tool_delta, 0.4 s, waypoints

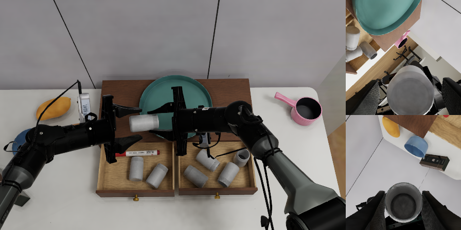R -58 713 323, -88 45 18, 6 48 -88, 39. L -102 705 314, 81 44 39, 2 -69 72, 65. Camera 969, -1 90 43, 100 2 0

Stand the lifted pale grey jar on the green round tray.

R508496499501504490488 L501497486503500505501
